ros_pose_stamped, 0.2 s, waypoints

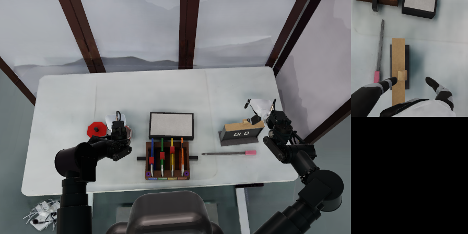R 528 -325 203, 4 35 -94, 99 11 8, 46, tips -32 124 186, -37 184 193, -34 130 137, -57 132 135, -75 133 133. L 517 199 66, -6 -16 -99, 100 4 -7, 29, tips 48 127 182, 54 172 190, 48 129 136, 70 131 131, 89 132 128. Camera 1 -12 1275, 43 -2 -90, -1 -100 2
right_pose: {position: {x: 0.5277, y: -0.3249, z: 0.2027}, orientation: {x: -0.650, y: -0.738, z: -0.148, w: 0.103}}
right_gripper: {position: 0.0463}
right_thumb: {thumb_x: -0.0324, thumb_y: 0.1238, thumb_z: 0.1863}
right_index: {index_x: -0.0374, index_y: 0.1840, index_z: 0.1931}
right_middle: {middle_x: -0.0343, middle_y: 0.1302, middle_z: 0.1371}
right_ring: {ring_x: -0.0570, ring_y: 0.1324, ring_z: 0.1352}
right_little: {little_x: -0.0754, little_y: 0.1326, little_z: 0.1333}
left_pose: {position: {x: 0.5173, y: 0.1991, z: 0.0665}, orientation: {x: 0.689, y: 0.720, z: -0.078, w: 0.032}}
left_gripper: {position: 0.0288}
left_thumb: {thumb_x: 0.0482, thumb_y: 0.1274, thumb_z: 0.1822}
left_index: {index_x: 0.0543, index_y: 0.1719, index_z: 0.1899}
left_middle: {middle_x: 0.0480, middle_y: 0.1292, middle_z: 0.1357}
left_ring: {ring_x: 0.0696, ring_y: 0.1305, ring_z: 0.1311}
left_little: {little_x: 0.0887, little_y: 0.1323, little_z: 0.1283}

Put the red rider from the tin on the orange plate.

right_pose: {position: {x: 0.5276, y: -0.3248, z: 0.2028}, orientation: {x: -0.650, y: -0.738, z: -0.147, w: 0.103}}
right_gripper: {position: 0.0504}
right_thumb: {thumb_x: -0.0322, thumb_y: 0.1245, thumb_z: 0.1861}
right_index: {index_x: -0.0374, index_y: 0.1839, index_z: 0.1931}
left_pose: {position: {x: 0.5171, y: 0.1991, z: 0.0584}, orientation: {x: 0.689, y: 0.720, z: -0.078, w: 0.032}}
left_gripper: {position: 0.0339}
left_thumb: {thumb_x: 0.0479, thumb_y: 0.1281, thumb_z: 0.1819}
left_index: {index_x: 0.0543, index_y: 0.1717, index_z: 0.1899}
left_little: {little_x: 0.0887, little_y: 0.1323, little_z: 0.1282}
